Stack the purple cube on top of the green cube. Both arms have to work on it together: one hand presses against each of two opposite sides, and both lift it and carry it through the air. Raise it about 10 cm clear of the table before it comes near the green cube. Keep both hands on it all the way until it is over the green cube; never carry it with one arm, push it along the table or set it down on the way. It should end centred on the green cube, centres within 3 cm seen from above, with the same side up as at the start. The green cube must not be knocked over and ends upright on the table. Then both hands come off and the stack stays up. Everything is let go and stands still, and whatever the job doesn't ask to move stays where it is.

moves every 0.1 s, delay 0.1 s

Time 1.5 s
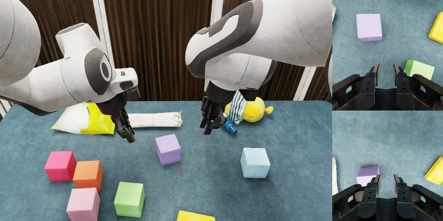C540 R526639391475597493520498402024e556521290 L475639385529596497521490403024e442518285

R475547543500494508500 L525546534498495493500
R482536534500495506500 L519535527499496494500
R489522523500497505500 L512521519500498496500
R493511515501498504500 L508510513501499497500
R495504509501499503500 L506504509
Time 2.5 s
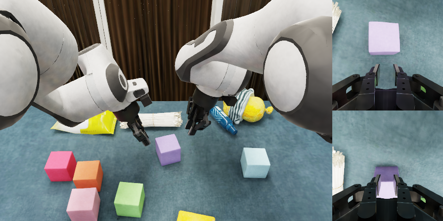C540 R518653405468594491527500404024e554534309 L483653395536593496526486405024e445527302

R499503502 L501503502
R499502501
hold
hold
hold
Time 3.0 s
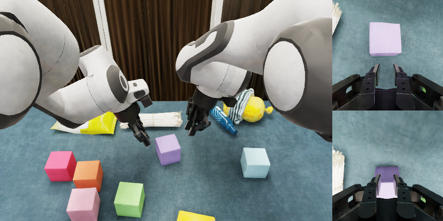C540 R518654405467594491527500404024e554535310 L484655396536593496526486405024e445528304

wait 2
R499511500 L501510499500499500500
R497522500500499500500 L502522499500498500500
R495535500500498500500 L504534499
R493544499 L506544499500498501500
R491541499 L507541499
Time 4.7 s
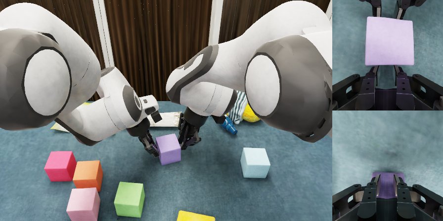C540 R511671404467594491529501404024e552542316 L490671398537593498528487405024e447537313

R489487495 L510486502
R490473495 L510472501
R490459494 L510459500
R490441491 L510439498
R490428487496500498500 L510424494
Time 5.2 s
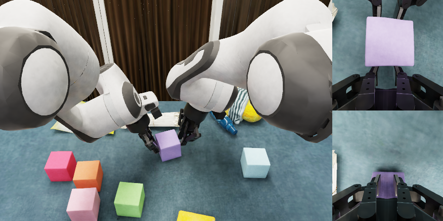C540 R511664407466594493529504404024e552539313 L490665400537593499529488405024e447534310

R490424484496500498500 L508419490
R491425481496500498500 L506420487
R491443478495500498500 L504437483
R491460476495500498500 L502453480497500502500
R492486477495500498500 L502479481497500502500
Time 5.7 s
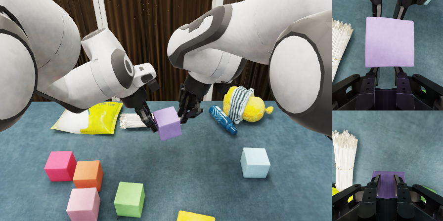C540 R511640407466594494529505405024e553531305 L490642400538593500528488405024e445526300

R492505479495501498500 L503498483497499502500
R493511480495501498500 L504505485497499502500
R493510482495501498500 L504504487497499502500
R493506486496501498500 L505500491
R493503489497501498500 L505498494
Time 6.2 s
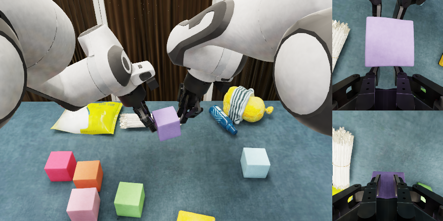C540 R510639404466594492530503405024e553529303 L489641397538593498528487405024e445524297

R494501490497501498500 L505497494
R494501490497501498500 L505497494
R494501490497501498500 L505497495
R494501490 L505496495
R494500492 L505495497
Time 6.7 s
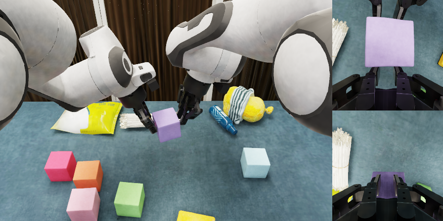C540 R510640403467594491529501404024e553529303 L489641397537593497529486405024e445524297

R494499493 L505494498
R494498493 L505493498
R494498493 L505493498
R494498493 L505493498
R494498493 L505493498
R494498493 L505493498
R494498493 L505493498
R494498493 L505493498
R494498493 L505493498
R494498493 L505493498
R488497486 L504492493
R481495479 L504490488
R474494467 L497489476
R469492456 L491487465
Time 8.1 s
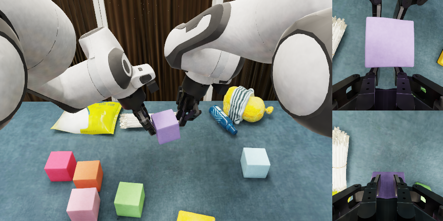C540 R509641402468594490529500404024e552529302 L488642395536593497530485406024e445523296

R460492442 L482487451
R454492431 L476487440
R451493425 L473487435503501498500
R451493424 L473487433504501497500
R455493427501502502500 L476487436504500497500
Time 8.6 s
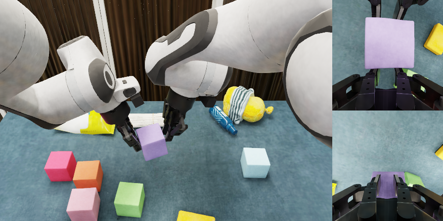C540 R498640384470595488530498405024e550523293 L477642377534594494530483406024e442517283

R458494431501502502500 L479487440504500497500
R462498438502502503500 L484491447504500497500
R465501444502502503500 L486495453505500497500
R471512456501502502500 L493505465505500497500
R476521466 L498514475504500497500
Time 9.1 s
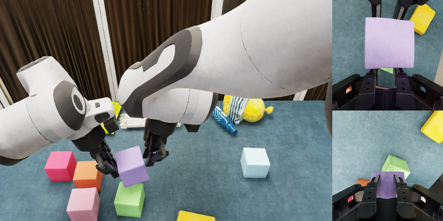C540 R486641363469594489530499405024e549518281 L465643356534594494530483406024e439513267

R482526479 L504519488504500497500
R485529488 L508521497503501497500
R488527495 L509520503503501498500
R490525499 L509519506502501498500
R491520501 L508516506
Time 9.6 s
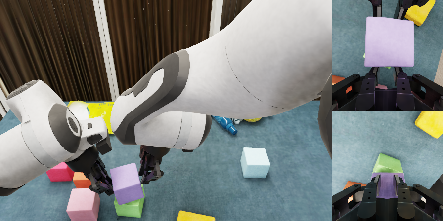C540 R483650356470595489528498404024e547518282 L462650350535594496530485406024e438512265

R492515501501499503500 L507513506
R492509502502498503500 L506508506
R492504502502498503500 L506504507
R492501502502498502500 L507501507
R492501502502499502500 L507500507
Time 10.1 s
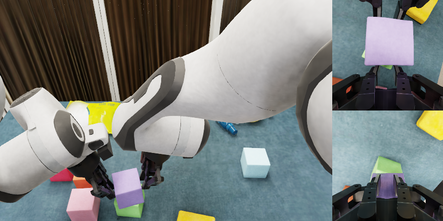C540 R484654356469594489528497404024e546520285 L462654349535594496530485406024e439513269

R492501502502499502500 L507500507
R492500502502499502500 L507500507
R492501501 L507501506
R492501501 L507501505
R492501500 L507501505
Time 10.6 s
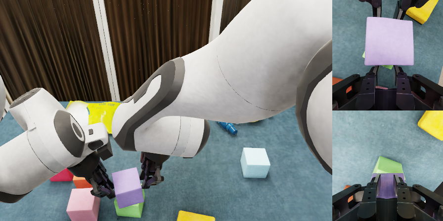C540 R483654356469594489528498404024e546520285 L462654350535594497530486406024e439513269

R492501500 L507500505
R492500500 L507500505
R493500500 L507500505
R493500500 L507500505
R502500502 L499500501
R511500503 L491500497
R516498505 L485498495
R522496507 L480496493
R527482509501499501540 L476483492500501499540
R530469510501499501540 L473470492500501499540
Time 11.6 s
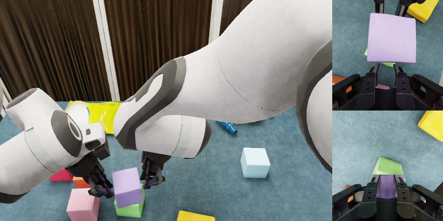C540 R484654357468594489528499404025e546520284 L460654350536593498530486406026e438513268

R532454509501499501540 L471456491500501499540
R533443508501499500540 L470446491500501499540
R531446507501498500540 L473449491499500500540
R529454505501499499530 L477457490499500501531
R524471503501499498521 L483473489498500501522
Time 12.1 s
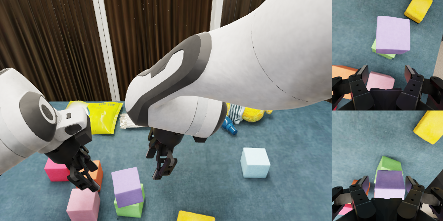C540 R490641359466593490528500404069e550516277 L453640351537593499529487405067e436512258

R520485502500499498512 L487487489498500501514
R518494501 L489496489497500501505
R517498501 L489500489497500501500
R517498502 L489500489497500501500
R517498502 L489500489497500501500
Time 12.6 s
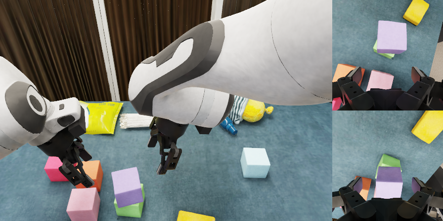C540 R492635360466594490529501404085e552515273 L452635351537593500529488405085e436512252

R515498502 L490500491
R510497501 L493499493
R504497500 L497499496
R500497499 L500499497
R499499498 L501499498
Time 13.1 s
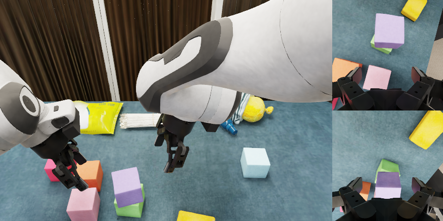C540 R496635360468594490529499404085e553515272 L449635349537593497529486405085e436512251

R499500498
R499501499
R499501499
hold
hold
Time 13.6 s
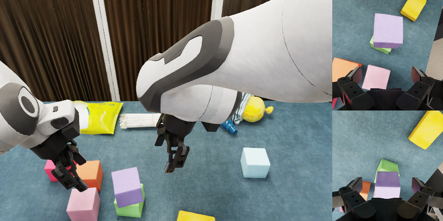C540 R496635360468594490529499404085e553514272 L449635348537593498529486405085e436512250

R498500500
R498500500
hold
hold
hold
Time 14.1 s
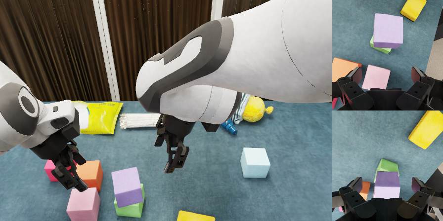C540 R496635360468594490529499404085e553514272 L449635348537593498529486405085e436512250

hold
hold
hold
hold
hold
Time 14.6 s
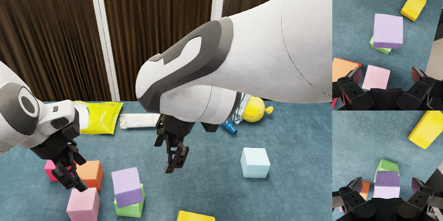C540 R496635360468594489529499404085e553514272 L449635348537593498529486405085e436512250

done
